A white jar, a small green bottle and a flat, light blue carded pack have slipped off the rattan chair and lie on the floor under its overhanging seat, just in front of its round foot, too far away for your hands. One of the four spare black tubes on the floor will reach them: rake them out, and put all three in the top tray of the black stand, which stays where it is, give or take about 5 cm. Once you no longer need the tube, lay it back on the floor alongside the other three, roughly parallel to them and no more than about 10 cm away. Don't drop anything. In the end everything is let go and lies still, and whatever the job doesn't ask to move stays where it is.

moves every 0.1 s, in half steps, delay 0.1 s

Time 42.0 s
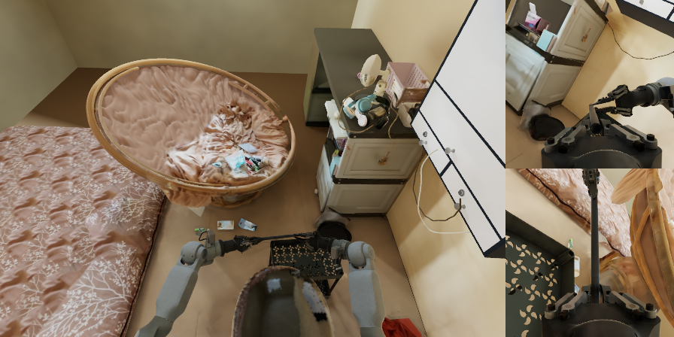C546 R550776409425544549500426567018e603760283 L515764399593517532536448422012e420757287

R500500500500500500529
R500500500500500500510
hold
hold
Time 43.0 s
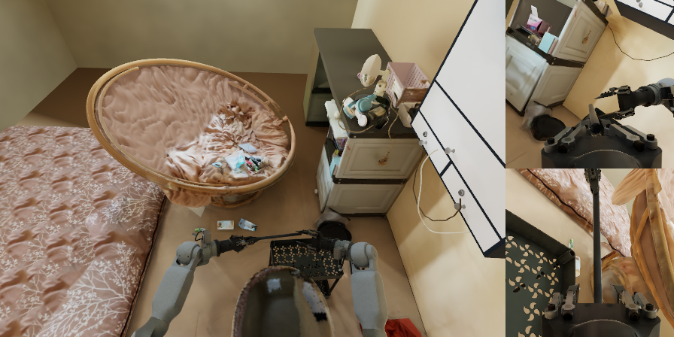C546 R554773405425544549500426567047e607759280 L507763397593517533537448423013e415754285

R556470469e556476467 L403520524495478520490e434460474
R541478478e553474473 L412548545492470531490
R521492487 L429562560488462535490
R506498496 L432570576488456541490
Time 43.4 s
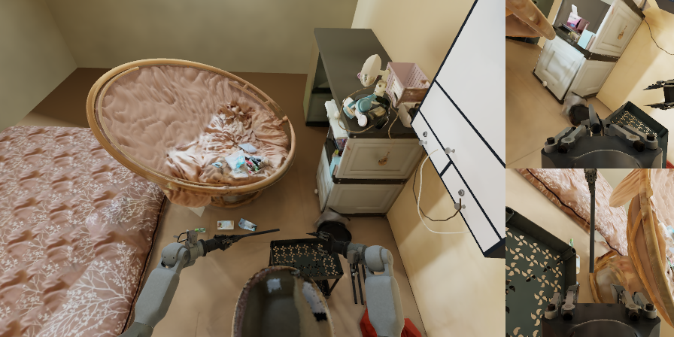C546 R563769401425545549499425567047e614756275 L486772408577538551564454438013e407749282

L444568575488456539490e474470536
L442572576488456541490
Re518488495 L442574576488458541490
Re520488495 L446576575486458539490e523486583
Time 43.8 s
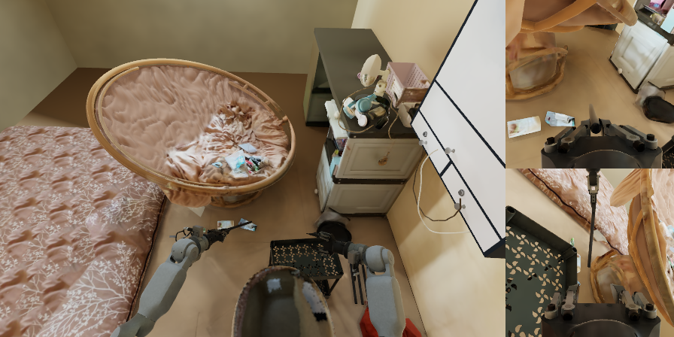C546 R562768401425544550500425566047e615755275 L472787426540561568592474470013e407747291

R502504496 L446574571486460537490e541492586
L450570567488464535490
L465554548491474525490
L478540531493482514490
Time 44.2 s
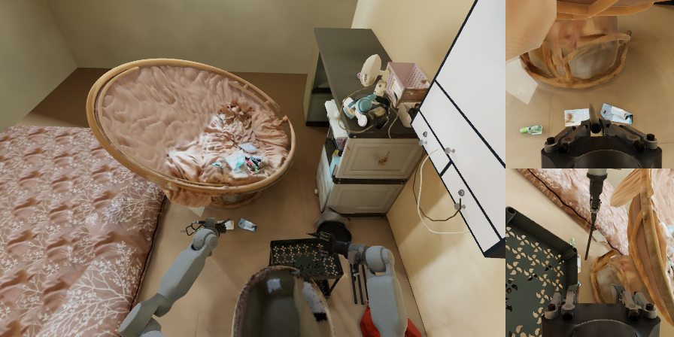C546 R563768400425544549500426567047e617754275 L461800440503572569600497498013e416746305

L483522515496492508490e504484528
L498508502e487482515
L492502498
hold
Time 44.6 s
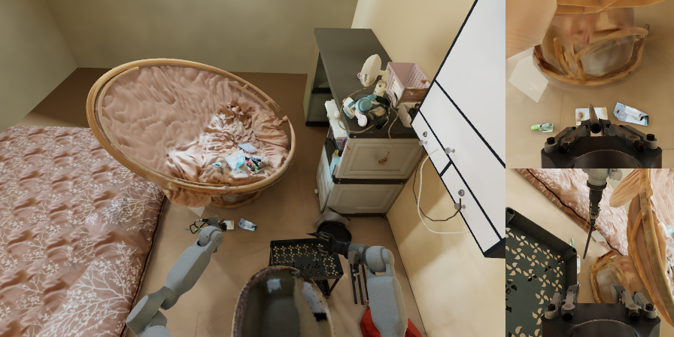C546 R563768400425544549500426567047e617754274 L460802441500573569600499500013e418745309

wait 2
L501512512
L502522526
L500542540498498500490
L501554550e525474555
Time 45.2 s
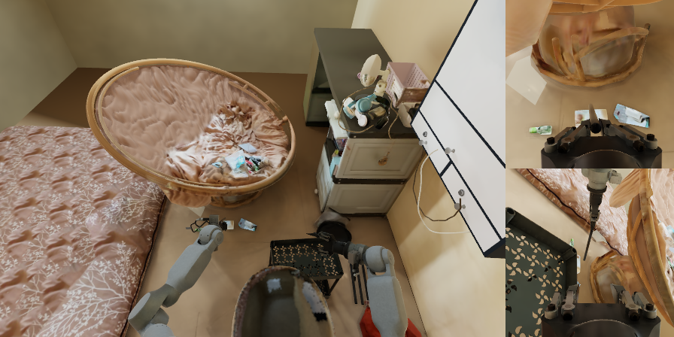C546 R563768400425544549500426567047e617754274 L461807448501573569600498500013e422743315

L497564548e525470555
L489566545
L492556529
L491540521
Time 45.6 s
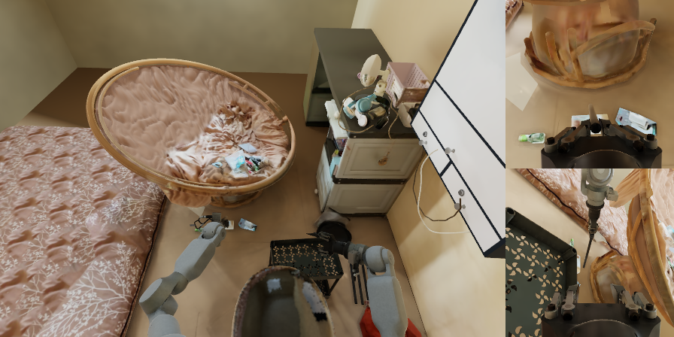C546 R563768400425544549500426567047e617754274 L461817456501573568600499500013e426740321

L494514492494498500490
L498498466488500501490
L504480440482502499490e459490484
L505474420476500499490e453486485
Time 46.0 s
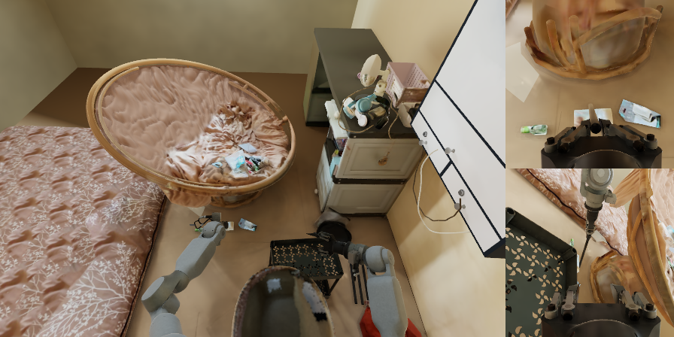C546 R563768400425544549500426567047e617754274 L459818450500579561600499502013e424738322

L509472411474502502490
L517472411474504500490
L511478411482504501490e436448496
L503484410488504503490
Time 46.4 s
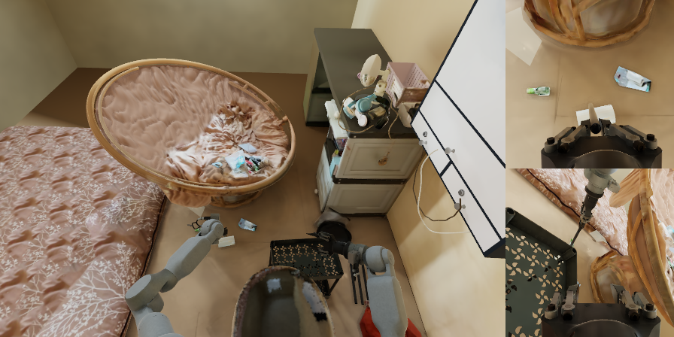C546 R563768400425544549500426567047e617754274 L459813431500589546600499503013e413732319

L512498401492504500490
L512498403
L510498405e445478457
L511498409e448470463
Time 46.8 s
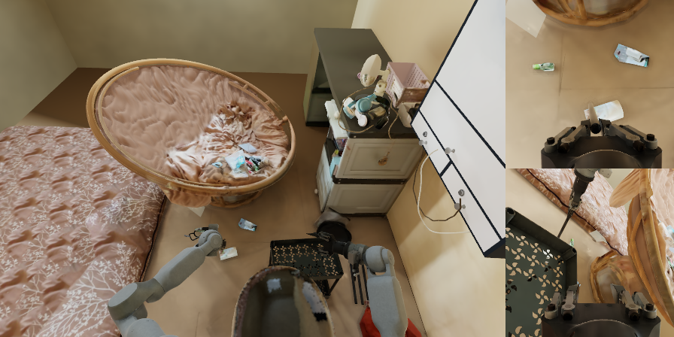C546 R563768400425544549500426567047e617754274 L460813410500590543600499502013e402729311

L508498431
L511500447
L506500472
L503502488e492488500
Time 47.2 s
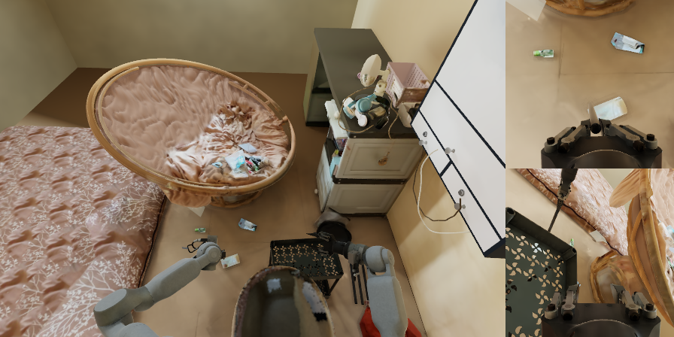C546 R563768400425544549500426567047e617754274 L461813401500590543600499501013e397726307

L504502496e496490504
hold
hold
hold
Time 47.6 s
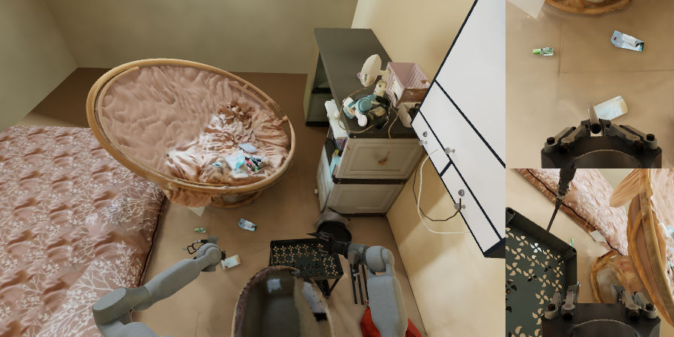C546 R563768400425544549500426567047e617754274 L461812401500590544600499501013e396725307

L496494504504502500490
L491486511506502500490
L465506512516500499490
L447524517526500498490e468482464
L416550511536500502490e463486446
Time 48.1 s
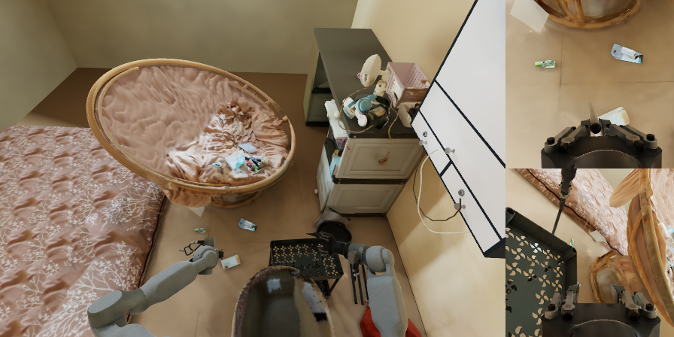C546 R563768400425544549500426567047e617754274 L455813405502584554600498500013e393724302

L403558518546502501490
L388574511546502501490
L381572517548500503490
L387570515544498503490
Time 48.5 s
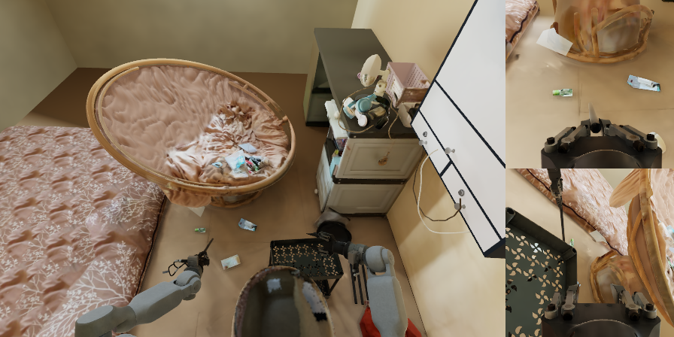C546 R563768400425544549500426567047e617754274 L433824412504553585600498497013e391727292

L397566514540500504490e537570474
L422550511528500502490e537562480
L432538504516496503490
L466512508510498501490
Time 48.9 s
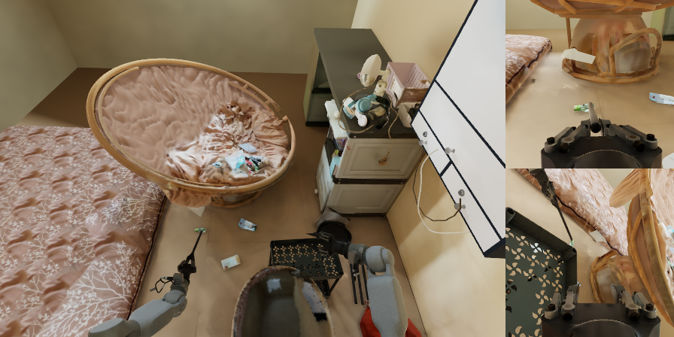C546 R563768400425544549500426567047e617754274 L421831414504536593600499496013e395735289

L486508501
hold
hold
hold
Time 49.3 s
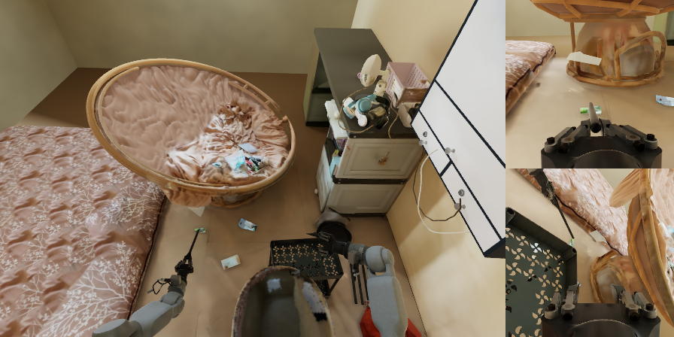C546 R563768400425544549500426567047e617754274 L419832414503535594600499497013e397737290

hold
L501504518
L502508536500498500490
L502512566500496502490
L501516584500496502490
L497516582502494500490e569542542
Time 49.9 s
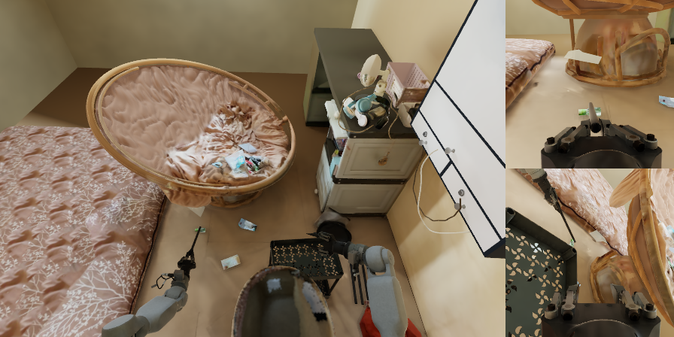C546 R563768400425544549500426567047e617754274 L422836427502535593600499498013e406743296

L490518573e570538540
L486528543
L485528523
L485520487
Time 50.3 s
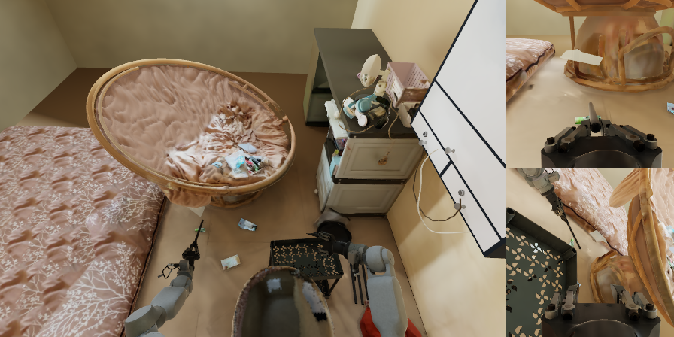C546 R563768400425544549500426567047e617754274 L422841434501535594600499500013e414748300

L490504465
L496500436
L507500417
L512502405e451494423
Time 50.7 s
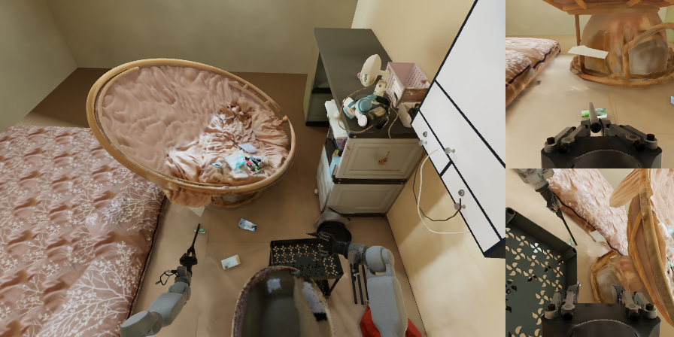C546 R563768400425544549500426567047e617754274 L420841421499534594600500501013e409747292

L514502401e459494418
L509502407
L507500413
L506498434
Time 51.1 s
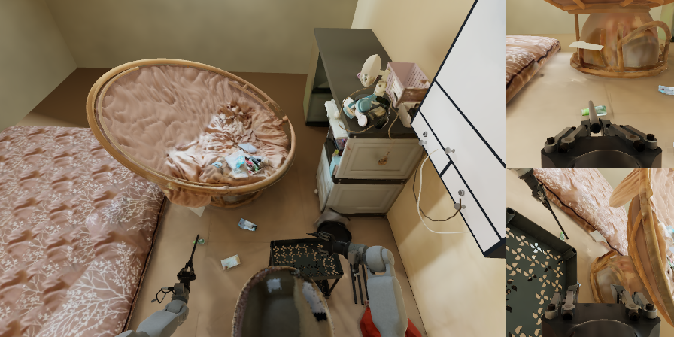C546 R563768400425544549500426567047e617754274 L420841404499535594600499501013e402746281

L507500451e490498459
L507500478e498504472
L502502494
hold
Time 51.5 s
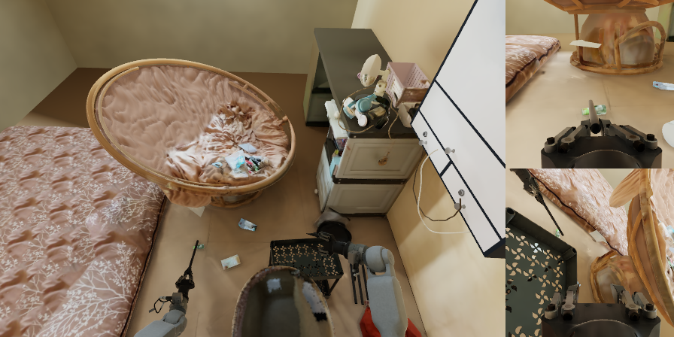C546 R563768400425544549500426567047e617754274 L421841398500535594600499500013e400745275

hold
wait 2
L515496517496490500490
L526492535494480500490
L545492543498482498490
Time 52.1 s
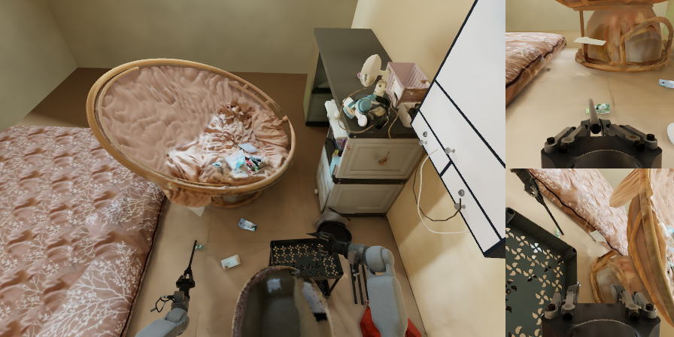C546 R563768400425544549500426567047e617754274 L422842401492538592600500508013e402746276

L539498544498482498490
L518502507498490500490
L509496475e502506474
L502500438e489500451
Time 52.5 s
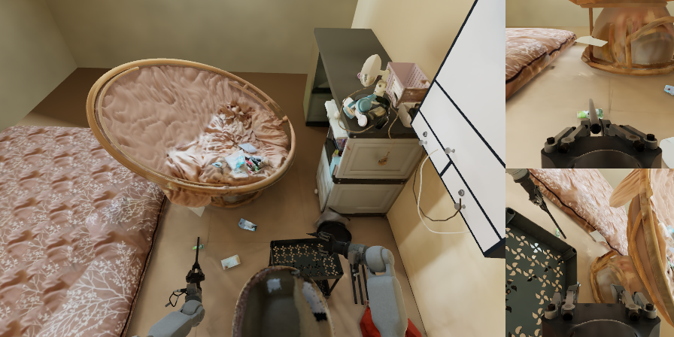C546 R563768400425544549500426567047e617754274 L428842403486539591599500515013e406750277

L511498421
L517498413
L519500409
L521500411e492494436
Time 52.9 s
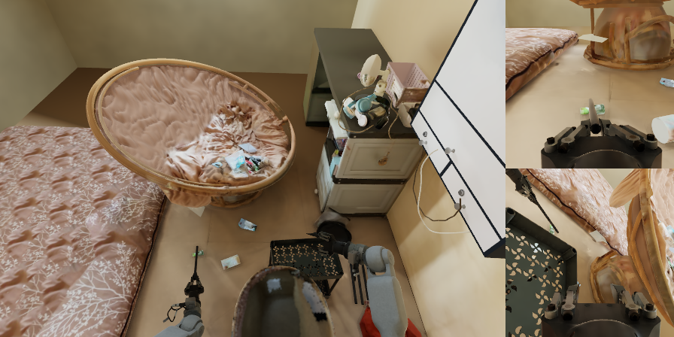C546 R563768400425544549500426567047e617754274 L430841384486538591599500515013e403748265

L521502415e498496434
L510500435
L507500455
L503498480
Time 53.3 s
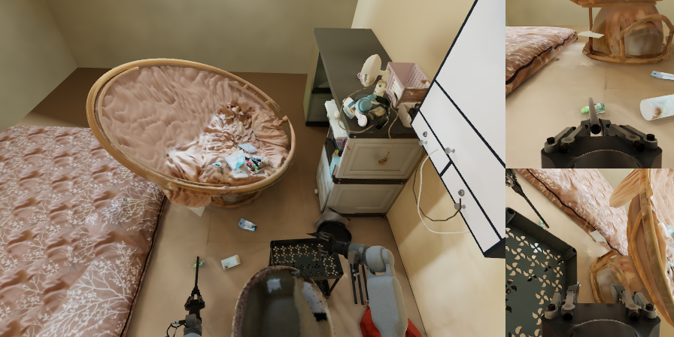C546 R563768400425544549500426567047e617754274 L433842372486539591599500516013e403747258

L502500494e503502490
Le504502492
hold
hold
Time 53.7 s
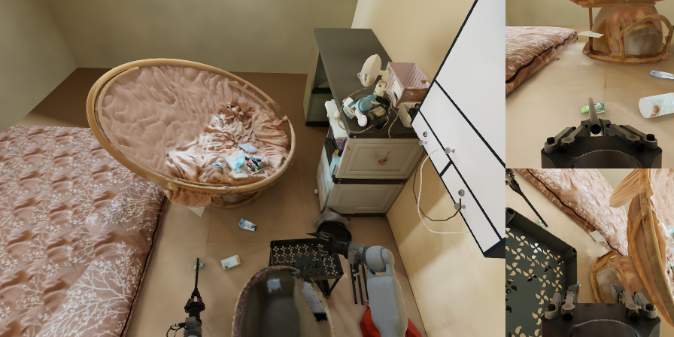C546 R563768400425544549500426567047e617754274 L433842371486539591599500515013e403747256

hold
L503486510
L507472520
L529466546494502498490
L548468569490504497490
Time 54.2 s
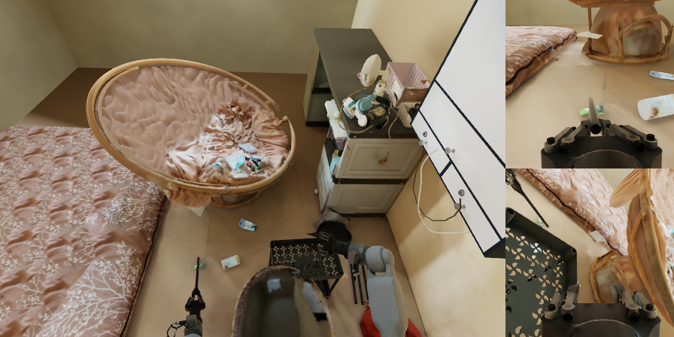C546 R563768400425544549500426567047e617754274 L437839377487544589599501514013e403748259

L568458594490508497490e518520537
L576462602486508499490e531528546
L583458609486506497490
L581456611486508497490
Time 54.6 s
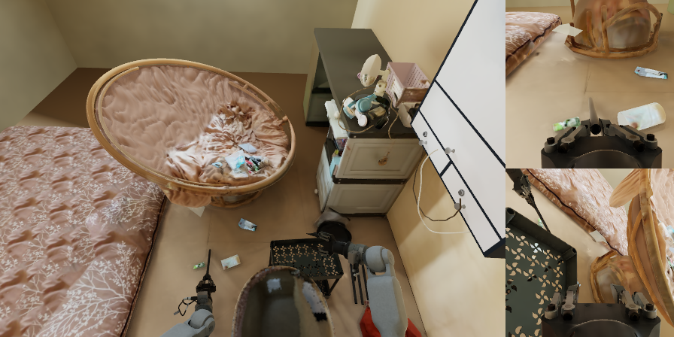C546 R563768400425544549500426567047e617754274 L452833396492555583600501508013e408752270

L578458608486508497490
L578462606486508497490e559528579
L578466604486508499490e569524584
L574464606484506499490
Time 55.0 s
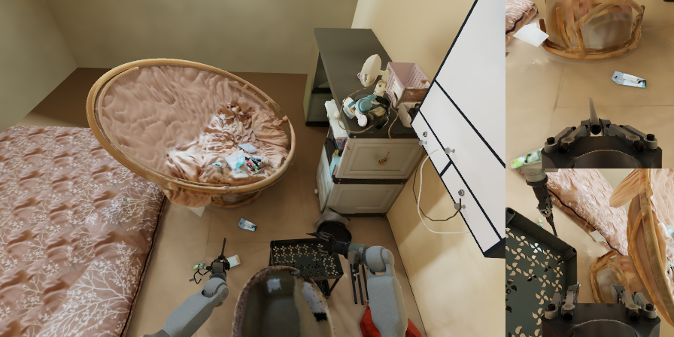C546 R563768400425544549500426567047e617754274 L470827417499565576600501501013e420755288

L572464608484506499490
L572464608484506499490
L568474594484508499490
L561476587486506499490
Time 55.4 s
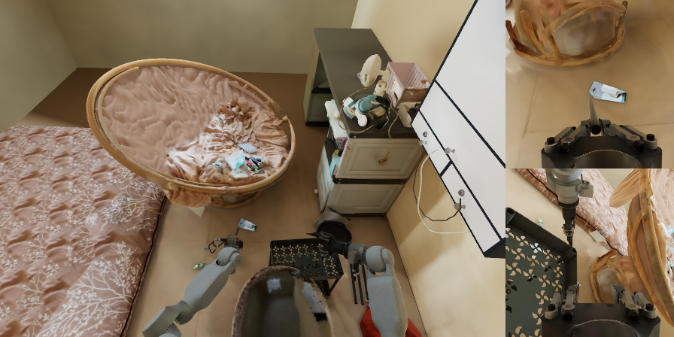C546 R563768400425544549500426567047e617754274 L484820436503573569600499496013e432754306

L540486562490504501490
L527490543494502500490e520460563
L507502518e498472536
L495496510
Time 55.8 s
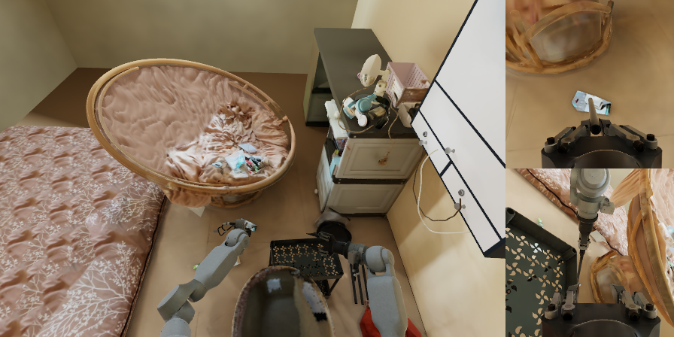C546 R563768400425544549500426567047e617754274 L491818445505576565600499494013e439749319

L494502500
L496500502
L496500502
hold
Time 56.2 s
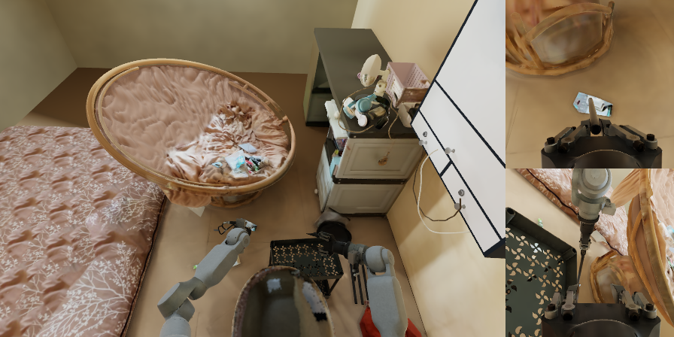C546 R563768400425544549500426567047e617754274 L490818445504576565600499494013e440747321

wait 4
L499504518
L500506536
L499516558498500500490
L500528572e556446567
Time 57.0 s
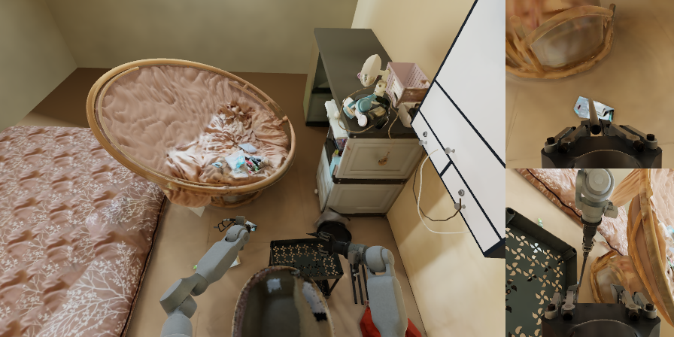C546 R563768400425544549500426567047e617754274 L491819452506576565600498493013e444744325

L491534555e551452555
L484536531498498504490
L491524490494498502490
L498504466492498502490
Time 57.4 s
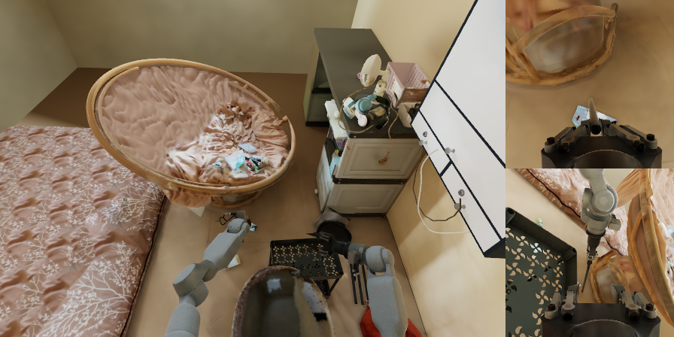C546 R563768400425544549500426567047e617754274 L490824459504577563600499494013e449738332

L507492442490502501490
L512490423488504499490e440516471
L513492417492502498490e436516466
L513496415496504500490
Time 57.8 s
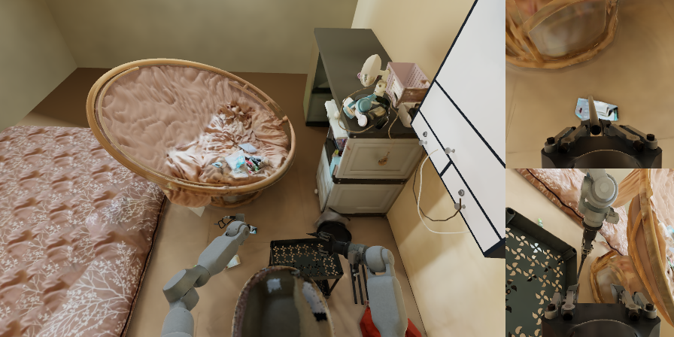C546 R563768400425544549500426567047e617754274 L489823446503582558600500495013e440742326

L519502411498506500490
L513500413
L513500415e448508461
L513500417e446500467
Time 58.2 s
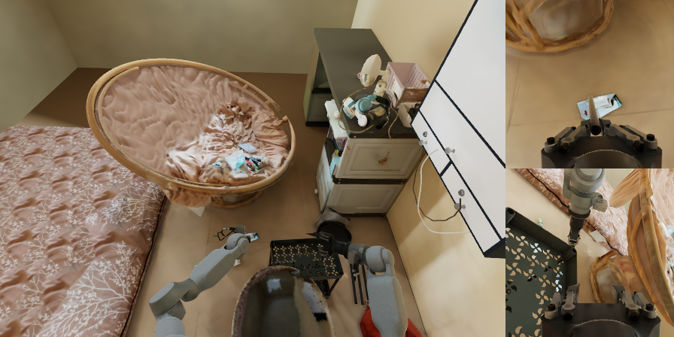C546 R563768400425544549500426567047e617754274 L490823427504582557600500494013e429746317

L510500435
L513502451
L509498475
L503500490e490492503
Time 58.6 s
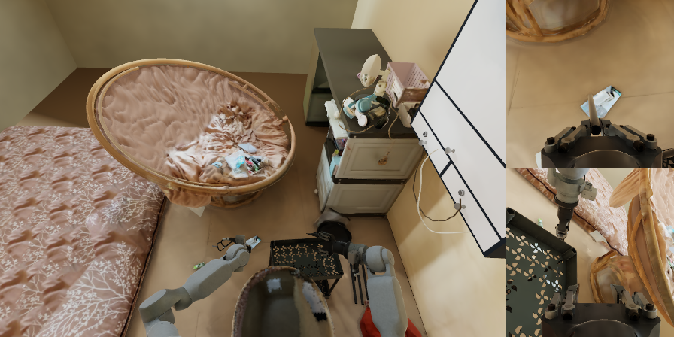C546 R563768400425544549500426567047e617754274 L491823419504582557600500493013e424746314

L502500496e492492506
hold
hold
hold
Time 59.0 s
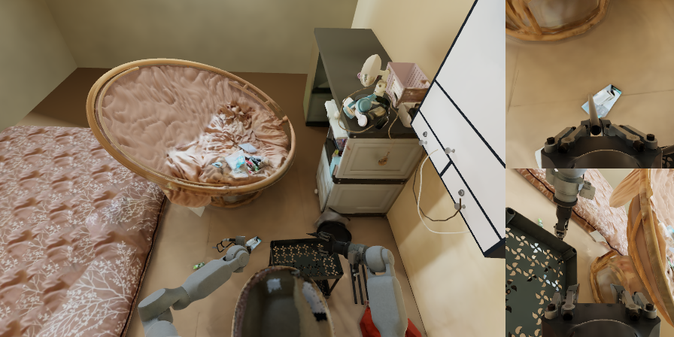C546 R563768400425544549500426567047e617754274 L491823419504582557600500493013e423744315

L505480510500502500490
L507462520498504500490
L523458543496510498490
L535466556494518498490e516448567
L531496550496512500490e522450565
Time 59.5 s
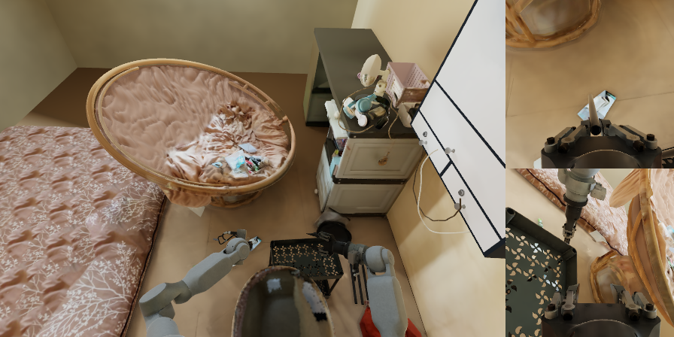C546 R563768400425544549500426567047e617754274 L497817425511584553599497484013e426741320

L514520541498506504490
L511542523
L502540526
L492526496e497484512
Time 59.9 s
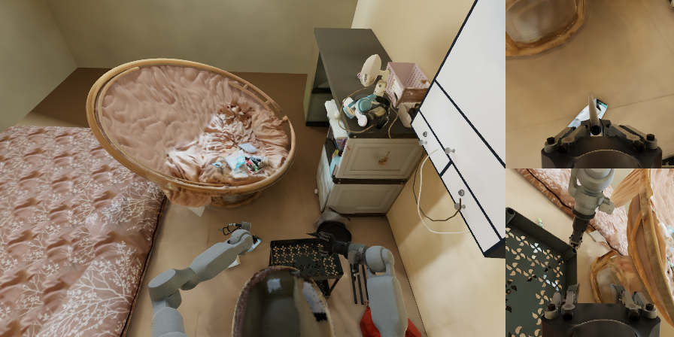C546 R563768400425544549500426567047e617754274 L500822432511585552598499481013e429736327

L490510469e472482502
L486504439
L491502420
L495504410
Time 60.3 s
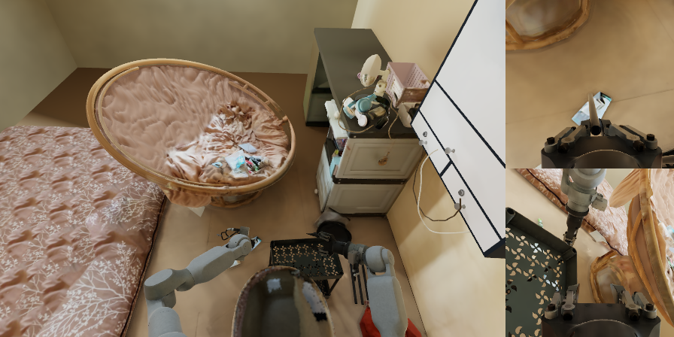C546 R563768400425544549500426567047e617754274 L496823423509584553598500483013e423734325

L499502410
L497502410e450494467
L497500410e452492469
L493502410500504500490
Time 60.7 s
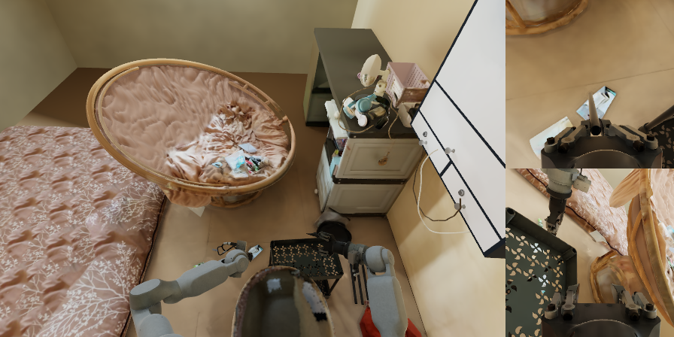C546 R563768400425544549500426567047e617754274 L493823403510584553598500482013e413735316

L495504408
L495504408
L495502412
L496502432
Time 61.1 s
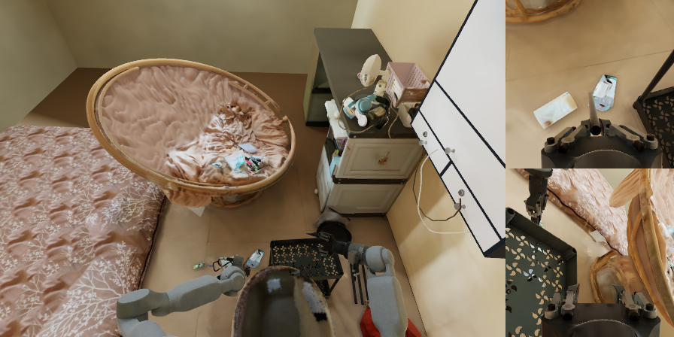C546 R563768400425544549500426567047e617754274 L491823388510584553598500482012e406734310

L497502450
L500500474
L501502488
hold
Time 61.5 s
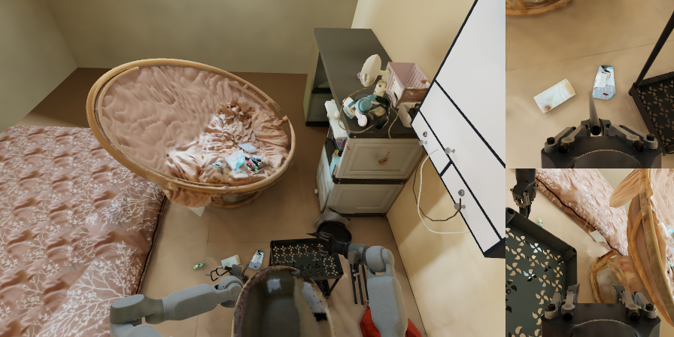C546 R563768400425544549500426567047e617754274 L491823382511584553598499481012e404734307

L500502496
hold
hold
hold
hold
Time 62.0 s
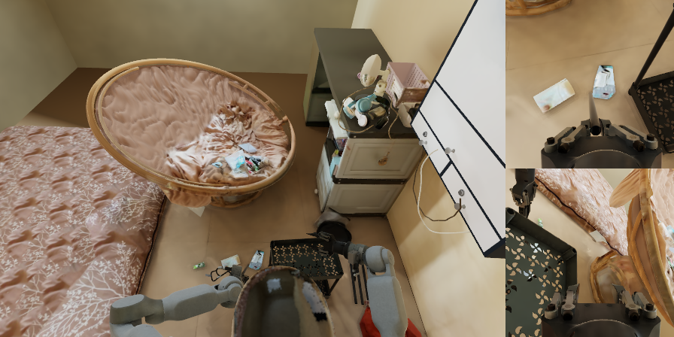C546 R563768400425544549500426567047e617754274 L491823382511585552598499481013e404733308

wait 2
L502484508500502500490
L503466516
L515458545500508500490
L526462565500514500490
L535476592502520498490
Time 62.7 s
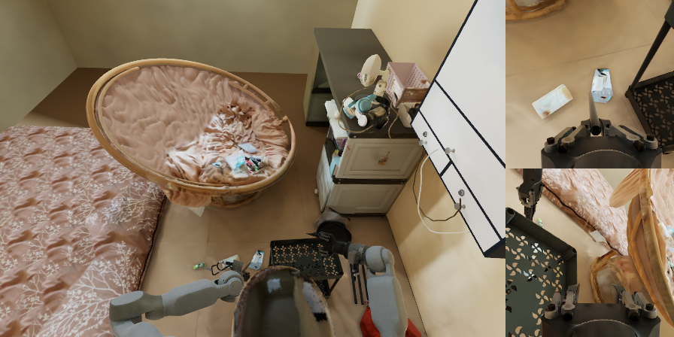C546 R563768400425544549500426567047e617754274 L496817390516585550596499472013e406731313

L542490606502526500490
L532498598502522502490
L527500583500518502490
L517516559500510502490e533470552
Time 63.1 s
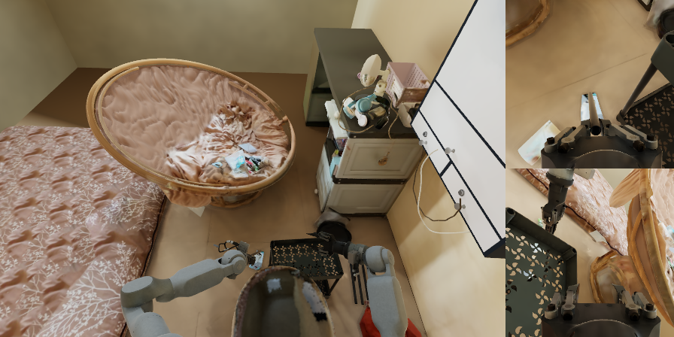C546 R563768400425544549500426567047e617754274 L503816405524585547590499457013e412729322

L513526547e533474546
L508538530
L508534526
L494518502
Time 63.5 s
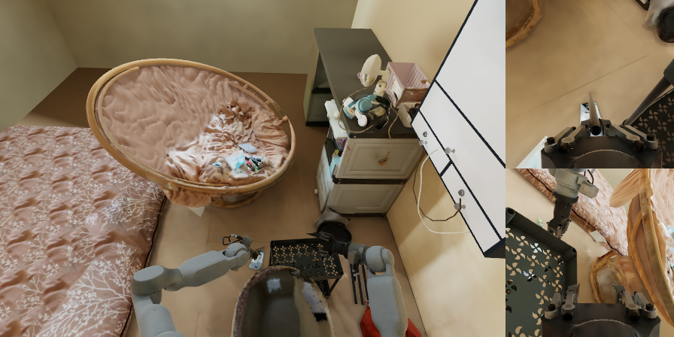C546 R563768400425544549500426567047e617754274 L506822413524585547590499456013e416725328

L481506479e482480501
L469502456e463474490
L465500442
L466498438498500500490
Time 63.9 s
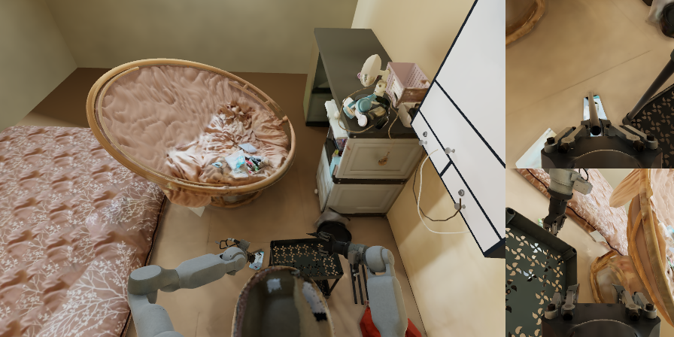C546 R563768400425544549500426567047e617754274 L500823406523585548590500457013e412723326

L470500434
L479500451
L484502463500500500490
L495498482
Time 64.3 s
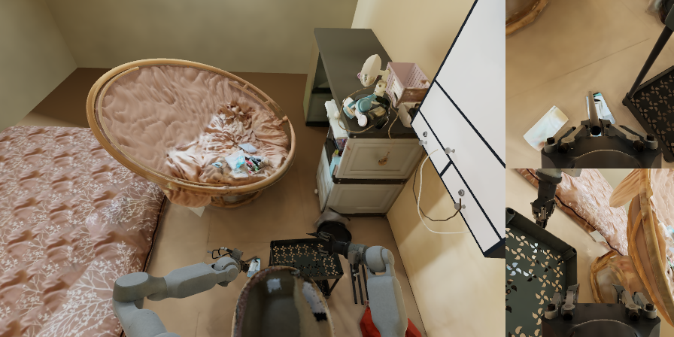C546 R563768400425544549500426567047e617754274 L494823396523585548591499458013e405722321

L500500492
hold
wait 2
L504480506
L507460514
